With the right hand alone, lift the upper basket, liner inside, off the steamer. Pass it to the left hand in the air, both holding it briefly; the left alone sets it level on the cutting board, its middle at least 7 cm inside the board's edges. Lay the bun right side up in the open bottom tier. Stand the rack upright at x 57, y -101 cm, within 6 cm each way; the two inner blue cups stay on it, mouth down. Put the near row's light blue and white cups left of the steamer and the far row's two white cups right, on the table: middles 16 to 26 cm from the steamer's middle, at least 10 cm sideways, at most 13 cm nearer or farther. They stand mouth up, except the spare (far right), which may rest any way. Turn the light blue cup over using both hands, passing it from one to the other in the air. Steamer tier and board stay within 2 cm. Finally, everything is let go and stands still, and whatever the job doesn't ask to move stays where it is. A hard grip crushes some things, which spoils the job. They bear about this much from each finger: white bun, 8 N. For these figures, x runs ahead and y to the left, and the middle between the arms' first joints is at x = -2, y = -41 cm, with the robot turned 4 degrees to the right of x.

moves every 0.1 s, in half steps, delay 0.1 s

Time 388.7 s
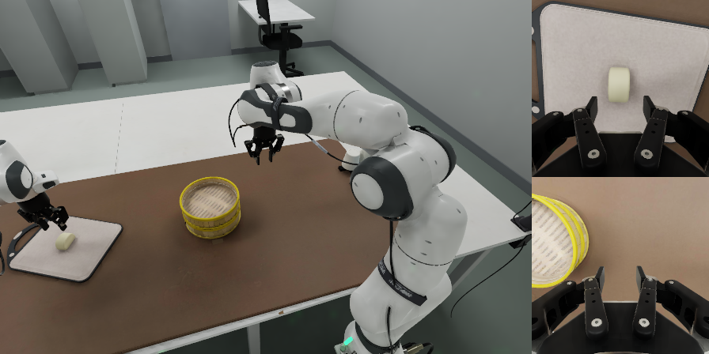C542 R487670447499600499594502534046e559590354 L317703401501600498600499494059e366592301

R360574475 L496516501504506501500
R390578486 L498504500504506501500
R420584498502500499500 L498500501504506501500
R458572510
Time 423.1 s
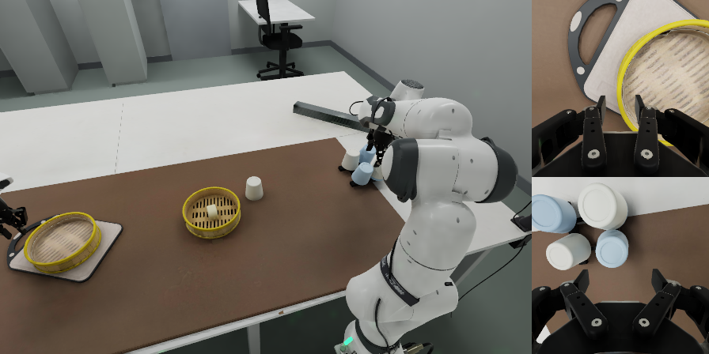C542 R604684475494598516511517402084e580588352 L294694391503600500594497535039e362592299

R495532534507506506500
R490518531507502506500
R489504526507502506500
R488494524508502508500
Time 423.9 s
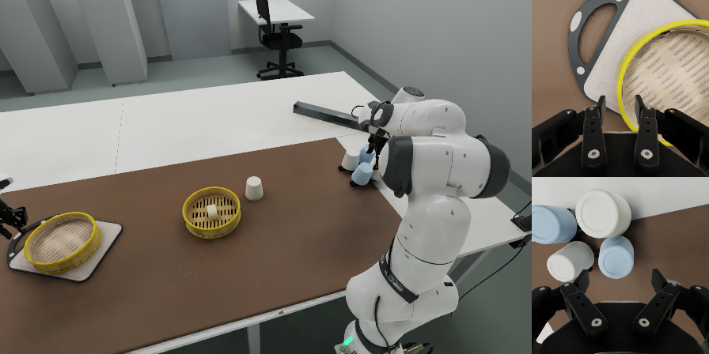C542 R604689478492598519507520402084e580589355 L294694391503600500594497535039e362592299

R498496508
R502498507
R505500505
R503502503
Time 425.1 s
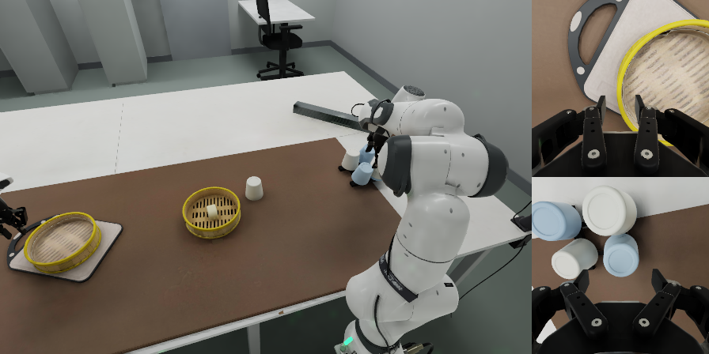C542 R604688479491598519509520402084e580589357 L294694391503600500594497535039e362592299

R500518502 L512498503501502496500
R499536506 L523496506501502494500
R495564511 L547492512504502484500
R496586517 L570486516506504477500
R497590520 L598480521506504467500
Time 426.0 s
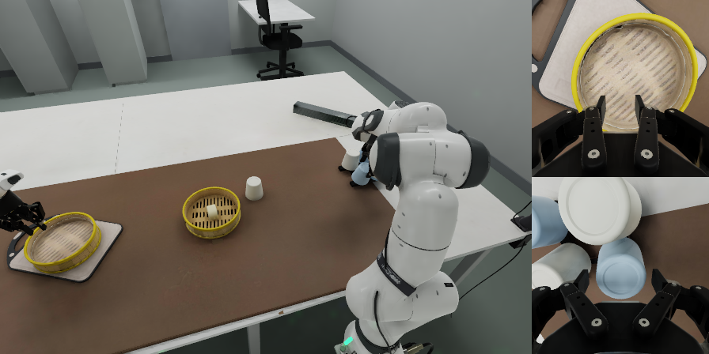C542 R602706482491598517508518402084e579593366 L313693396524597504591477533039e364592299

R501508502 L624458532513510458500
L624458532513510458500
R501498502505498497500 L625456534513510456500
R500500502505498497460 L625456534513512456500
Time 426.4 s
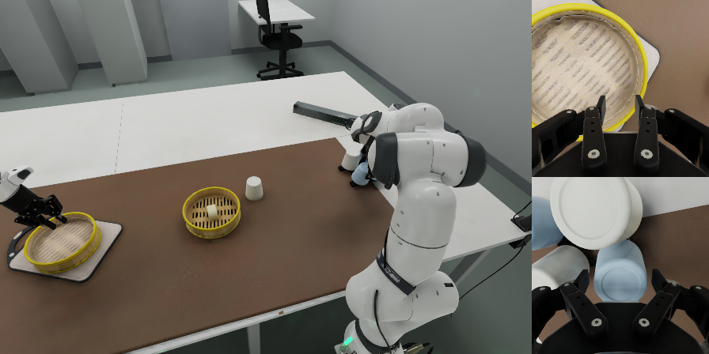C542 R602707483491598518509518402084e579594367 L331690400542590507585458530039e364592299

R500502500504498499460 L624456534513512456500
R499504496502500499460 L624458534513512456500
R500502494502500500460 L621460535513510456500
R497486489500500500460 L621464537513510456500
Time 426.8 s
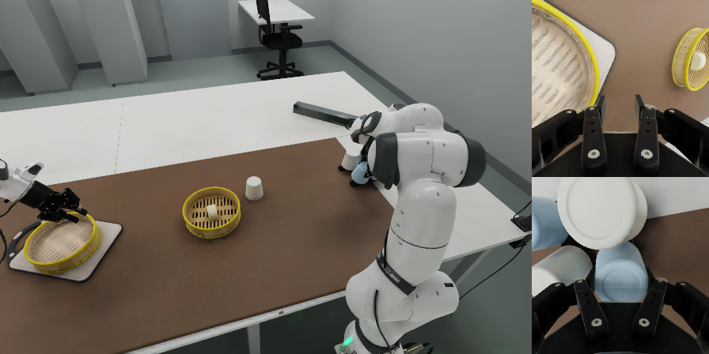C542 R603707484491598519509520402064e579594367 L348685404560580509576440526039e365592300

R496470484500500500460 L621466537515510456500
R499438479500500500460 L621468537515510456500
R501408471 L623468536515510456500
R504372460 L622468533515510456500
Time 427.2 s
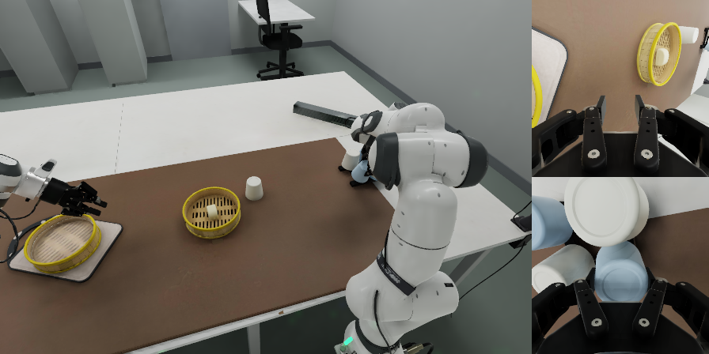C542 R602700484490597521510522403064e579592363 L368681410576565510562424520039e366593303

R511346449 L622466533515510456500
R480358441494502507490 L622466533516508454500
R446384437490502514490 L620464533516508454500
R398424433487502526490 L620464533516508454500
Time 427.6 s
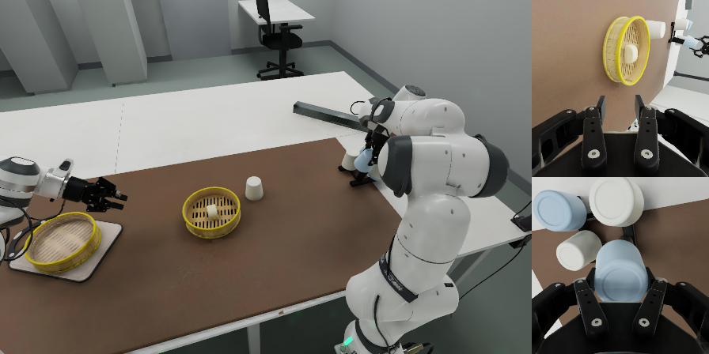C542 R597681477484597520510522403064e580588353 L385678414587548510546413516039e366595306

R358454433487502536490 L620462533516508454500
R332472432485500544490 L618460532516508454500
R324478428484500546490 L618460532516508454500
R323476426484500546490 L615458534516508454500
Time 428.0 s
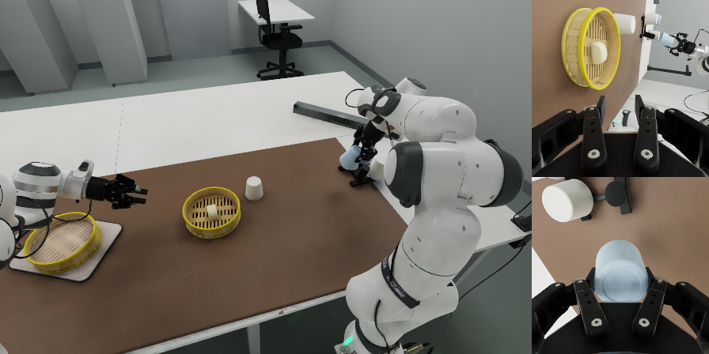C542 R576676471465593515508519402064e579586346 L401676418594532509531406512039e366597311

R326470422486500546490 L615456536518506453500
R326468420486500548490 L610456536518506455500
R327466419486500548490 L608454538518506455500
R327466419486500548490 L596454537517504457500
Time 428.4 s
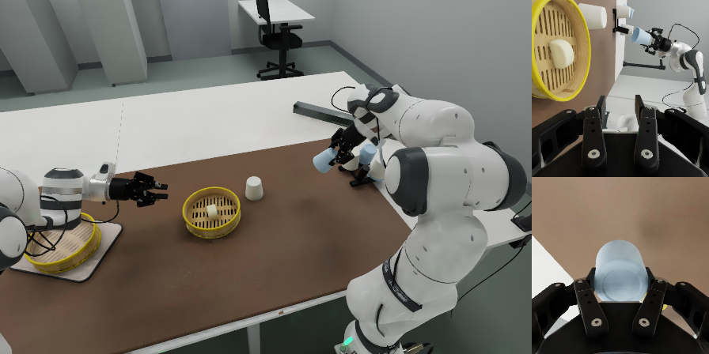C542 R546672462440580510505516401064e577585342 L420673421599511507511401508039e367601317

R329466419486498546490 L585454538517504459500
R329468419486496546490 L569456536515504465500
R329468419488496547490 L557456535514502469500
R331468420488494548490 L541458533515502473500
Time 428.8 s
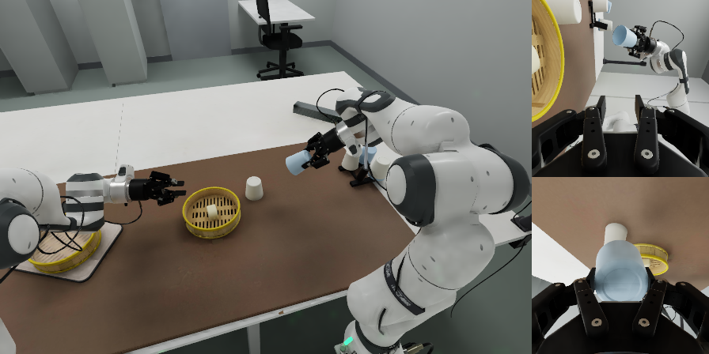C542 R522669455424565506502512401064e576585339 L431672424600500506499400506039e368604321

R333468420488494548490 L530458528514500477500
R334466422488494548490 L514460524513500481500
R334466422490494547490 L507462522512498485500
R334466424490492547490 L501464519512498486500
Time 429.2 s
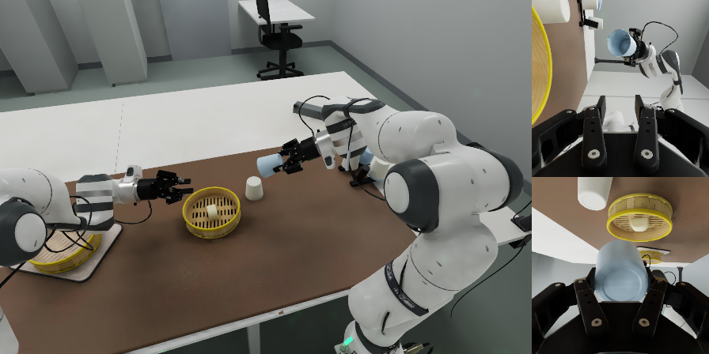C542 R495665445410544502501507400064e574585338 L434671425600495505495400505039e368606323

R331468426490492547490 L499464518512498486500
R332472432488492547490 L500464516512498486500
R333476437488490547490 L500464516512498486500
R348480447489490543490 L500472515509500490500
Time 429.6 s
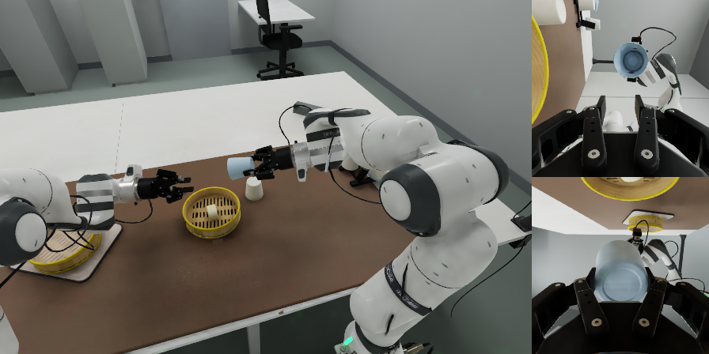C542 R467659434402518499502503400064e570585340 L435668426600492505492400502039e368606324

R365482455490492539490 L498482510506500493500
R396484469492492531490 L496490507
R418482481496492524490 L495496503
R449484491498494516490
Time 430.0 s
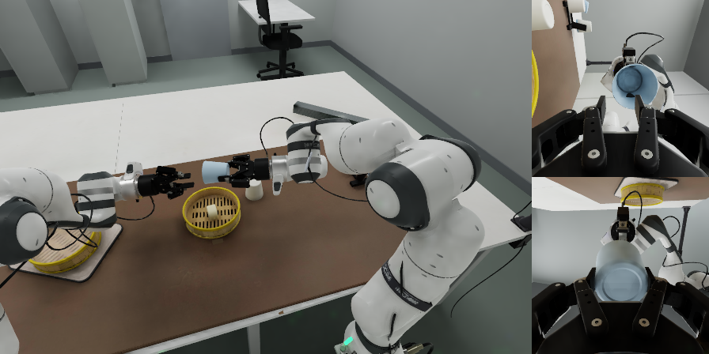C542 R453659428400505497503500400064e566586345 L434667428599489505489401499039e367607325

R468484498498494510490
R480484499498496508490
R484484498499496506490
R484486496499494506490
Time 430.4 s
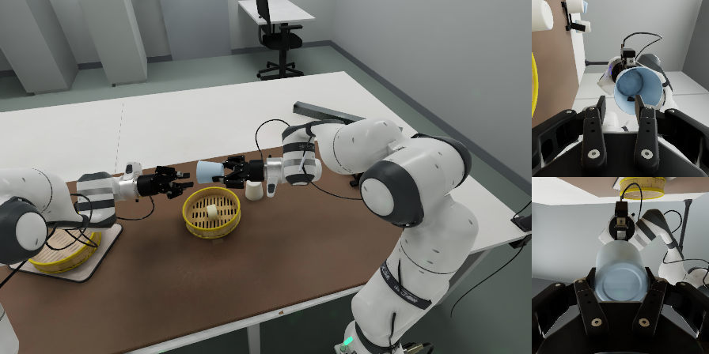C542 R451658429400502497503500400064e564587347 L434667428599489505489401499039e367607325

R485486494499494506490
R486490497499496504490
R490496499
R496500501
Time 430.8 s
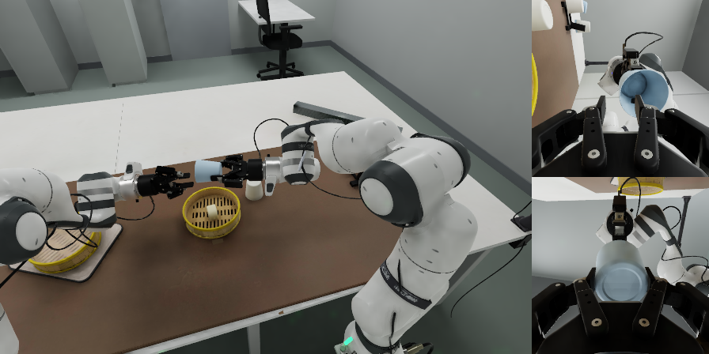C542 R449657428400501495505501400064e564587347 L434667428599489505489401499039e367607325

hold
hold
hold
hold
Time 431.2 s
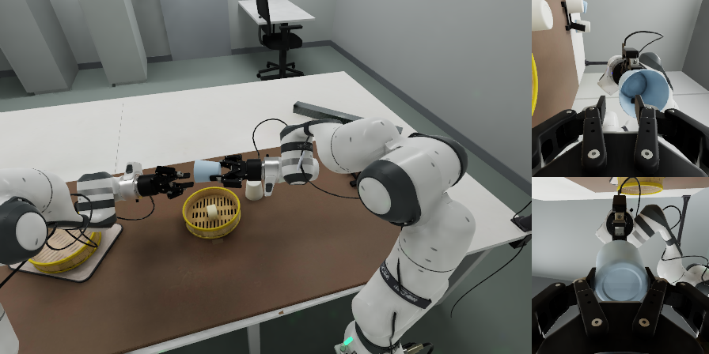C542 R449657428400500495505500400064e563587348 L434667428599489505489401499039e367607325

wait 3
L519500499500502502500
L537498501499506504500
L553496503499508504500
L563496506500510506500
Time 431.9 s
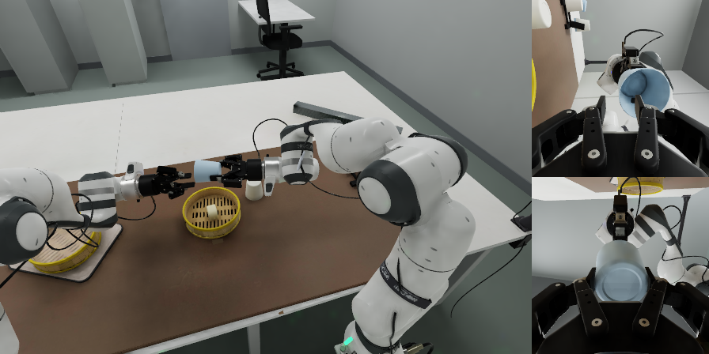C542 R449657428400500495505500400064e563587348 L437666427599489503489401499039e368607325

L555496510499508506500
L543498511499506506500
L524502512497504503500
L510504511
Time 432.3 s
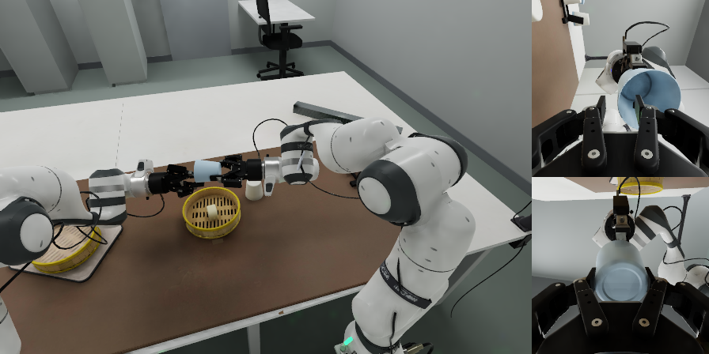C542 R449657428400500495505500400064e563587348 L445665427600490500490401498039e370607326

L503504511
L501506513
L503506511495502503460
L503506511495502503460
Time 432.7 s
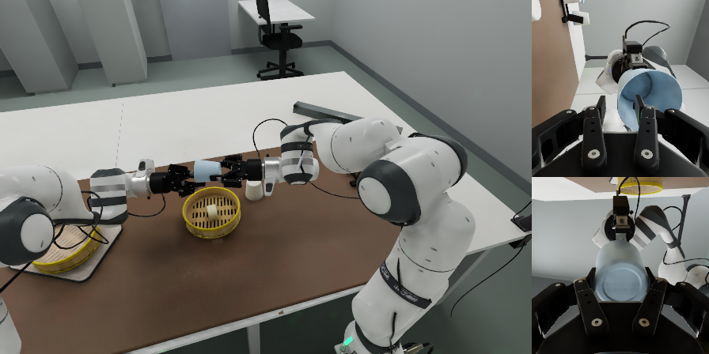C542 R449657428400500495505500400064e563587348 L445665427600490500490400499029e370607326

L503506511497502503462
L504506507498502501478
L505504503500502500493
R499502496 L504504501
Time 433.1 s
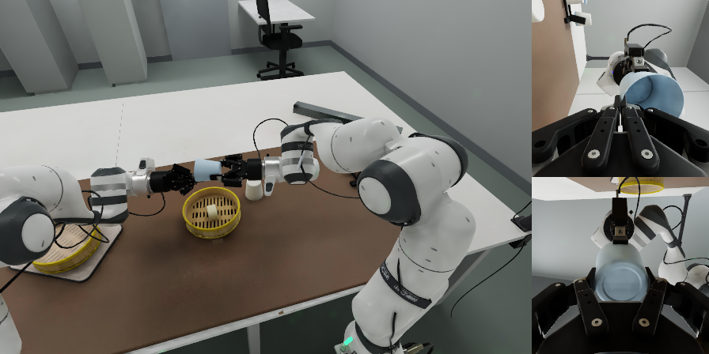C542 R450657429400500496504500400064e563587348 L445665428600491501491400501003e370608326

R500502494 L502504499
R498502493 L500504498
R498500493 L500504498
R498500493 L500504498
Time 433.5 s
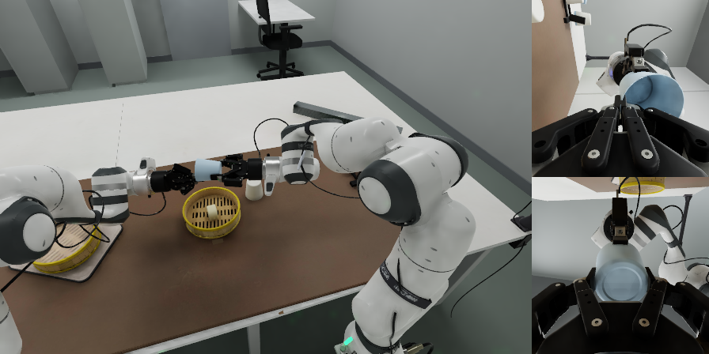C542 R450657429400500496504500400064e563587348 L445665428600491500491400501003e370608327

R498500493500498500521 L501504496
R500500492500498500521 L500502498
R516500494500498500521
R534498496500498500516
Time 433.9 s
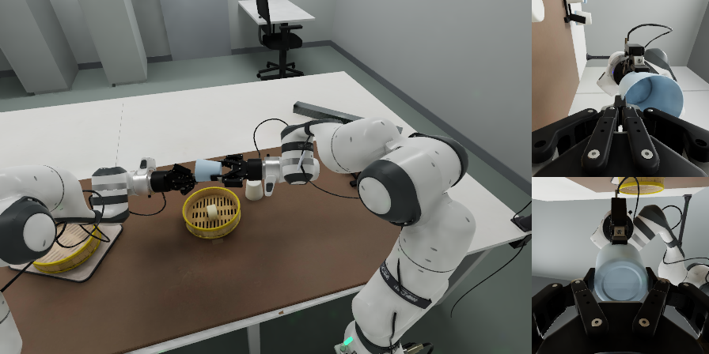C542 R449657428400500495505500400081e564587347 L445666428600491499491400501003e370608327

R579502508500500498500 L487502501500498508497
R616504515499500496500 L473506501501498519497
R656512534500500484500 L447512505501498537497
R678518548501502473500 L424514505499496551497
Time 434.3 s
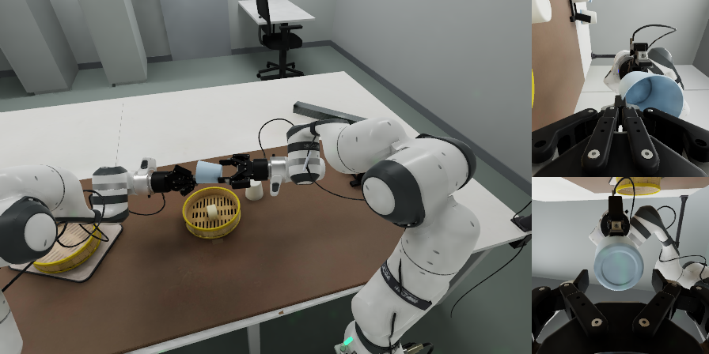C542 R460657429400502494506499400085e567586345 L444669429600499498499400499003e370608326

R685520558501502463500 L408510505496494563497
R683520559502502459500 L401506501495492569497
R679522560503502457500 L401506499494492571497
R675526565503502457500 L403508498494492573497
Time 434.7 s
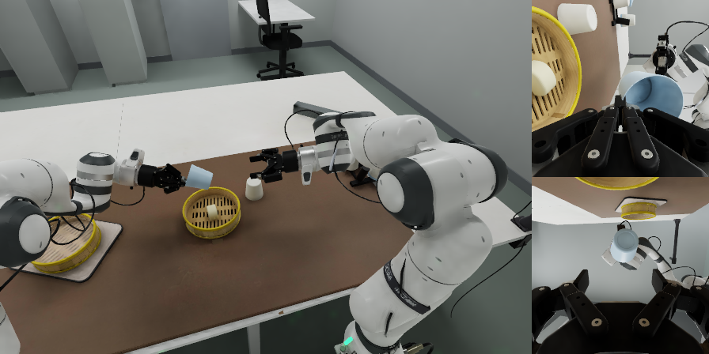C542 R490661438403524495505499400085e574585340 L427675430593537499537407498003e371603321

R674528571501502455500 L405512499494490571497
R675530576501502455500 L407516501494490571497
R676532578501500455500 L405516500495490569497
R677532576499500454500 L403516500495490569497
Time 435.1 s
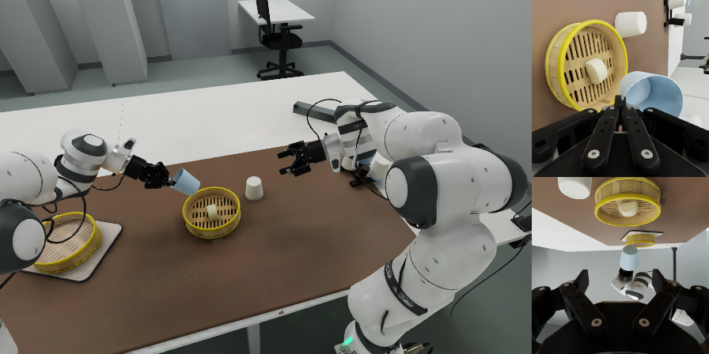C542 R514663446411545498503500400085e577585339 L413679432572569499569428499003e374600317

R678536579499500454500 L401516499495488569497
R680540581497500454500 L401516499497488569497
R681544583497498454500 L403516498497488567497
R685548584495498453500 L406514497498488565497
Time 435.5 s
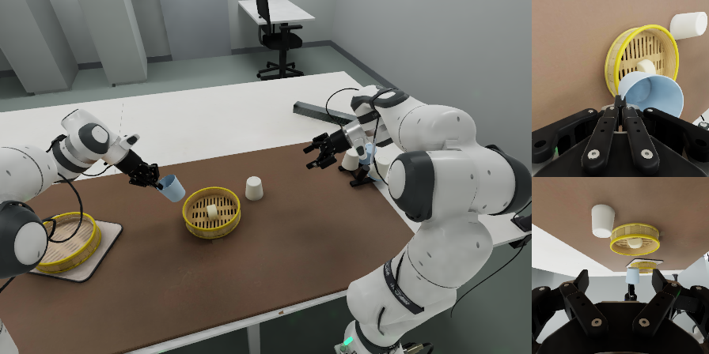C542 R536666454421562500502502400085e578585342 L400684433545589500589455500003e377599316

R686548587495498453500 L415512495498488557497
R689548585495500453500 L423508493498488549497
R689548583493500453500 L440504491499490537497
R690548582493500453500 L451500490499490529497
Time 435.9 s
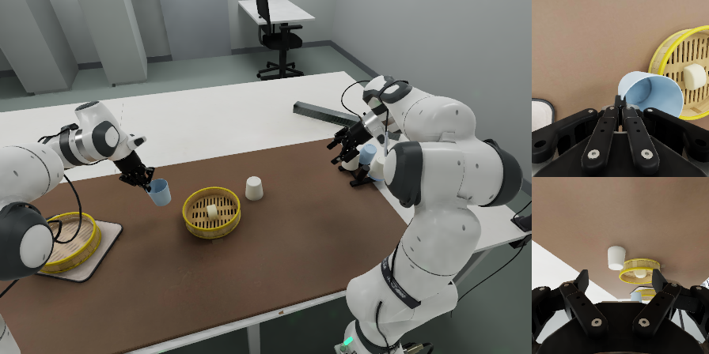C542 R564670465439579501501502400085e580588351 L388687434516599500599484501003e379599316

R692546580494500451500 L468498490498490516497
R695546579494500451500 L478496488498490508497
R695546579494500451500 L484494490499490504497
R697546577494500451500 L486494488500490502497
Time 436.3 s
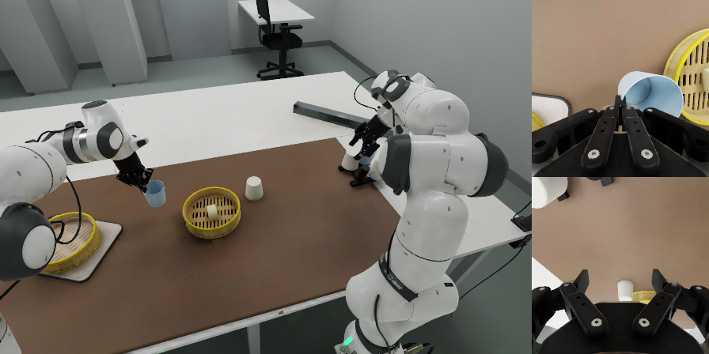C542 R589674475458591502501503400085e581592361 L386687434512599500599488501003e380599316

R697546577494500451500 L488494489500490502497
R697546577494500451500 L488494489500490502497
R670558568493498453500 L490494489500492502497
R644570559495498453500 L495494488
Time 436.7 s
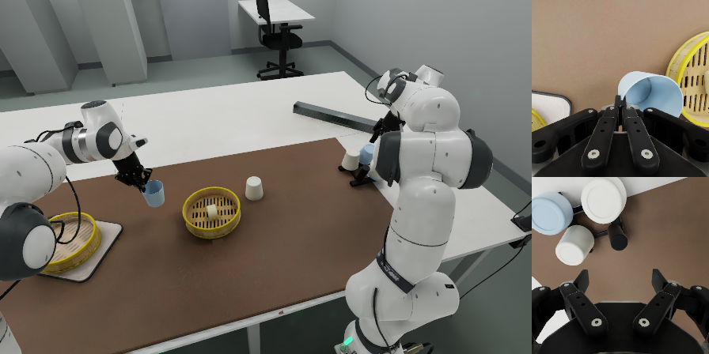C542 R612678484478598502499502400085e582597371 L385687434511599500599489504003e380598315

R599576542495498462500 L499494487
R566574525496498468500 L501498488
R544552513495498478500 L501500488
R536532505496498484500 L501504490
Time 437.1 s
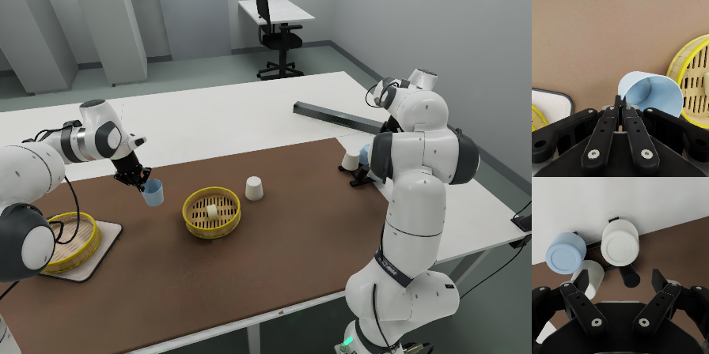C542 R617686488489599502501502400085e582600376 L385686434510599501599489505003e380598315

R535520499497500489500 L500504494
R538516497497500489500
R536516495497500489500
R534516496497500489500
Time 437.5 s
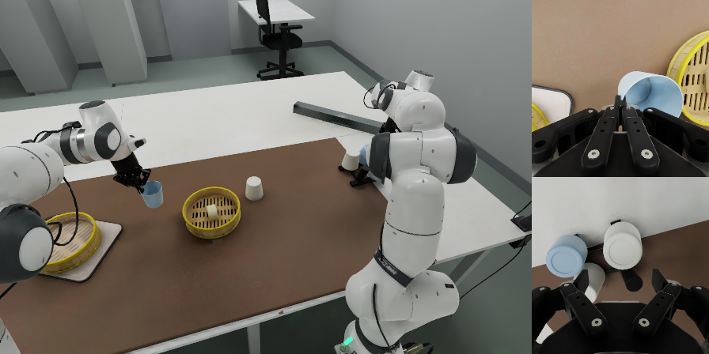C542 R618686488490600502501502400085e582601377 L385686432511599500599490505003e380598314

R527518499496500491500
R516516500497500495500
R510512502
R503506503
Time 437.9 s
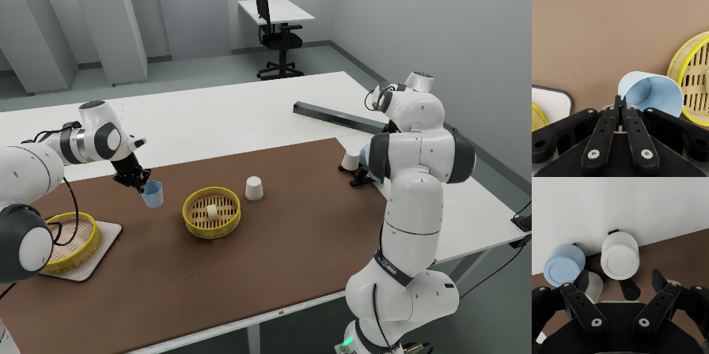C542 R622689487493600500501500400085e582601378 L385686433510599500599490505003e380598314

hold
R501494502
R501494502
R501494502
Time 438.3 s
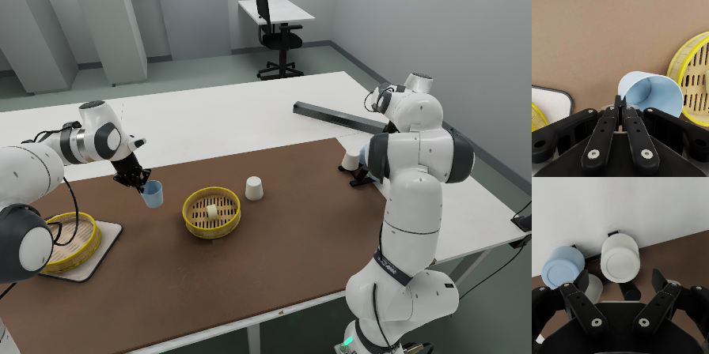C542 R622689488494600500501500400085e582601378 L385686433510599500599490505003e380598314

R500496500
hold
hold
hold
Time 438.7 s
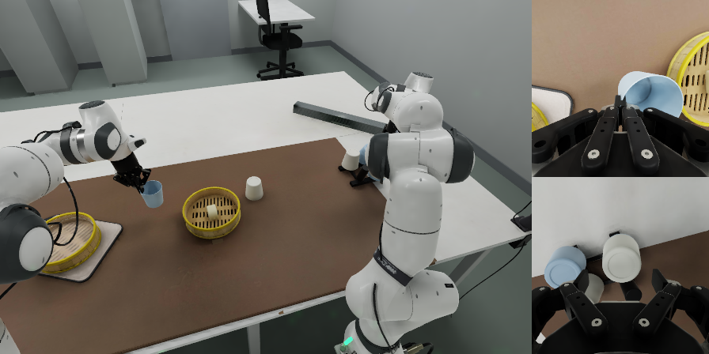C542 R622688488494600501501501400085e582602378 L385686433510599500599490505003e380598314

R499522498 L500524502501500496497
R497544497 L498548501502500492497
R495566497 L498582500502500490497
R494582499 L500608500501502488497
R492574500 L504606501501502488497
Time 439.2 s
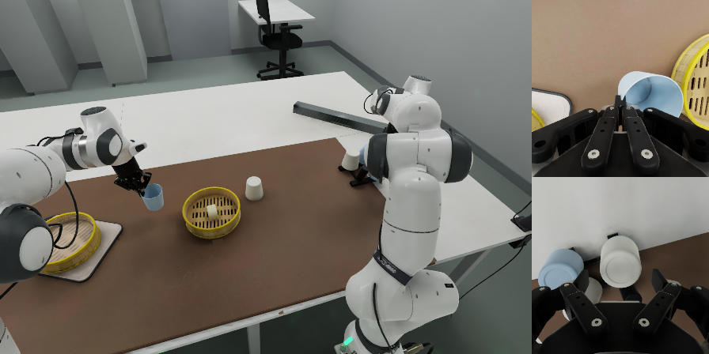C542 R623695488495600499500499400085e582603380 L384694432511599502599489506003e380598315

R487560501 L505594503501502490497
R487536501 L509568506501500490497
R487516501505500503500 L511548507501500490497
R487506501505500505500 L511526507501502490497
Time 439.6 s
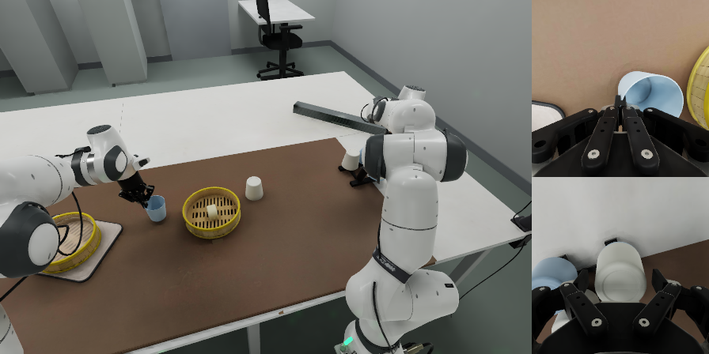C542 R623702488496600498500498400085e581604382 L383708432511599501599489506003e380600318

R485504500505500505500 L511512505501502490497
R485504500505500505460 L511506505501502490497
R485506500505500505460 L511506505501500490497
R486504498505500505460 L511504505501500490527
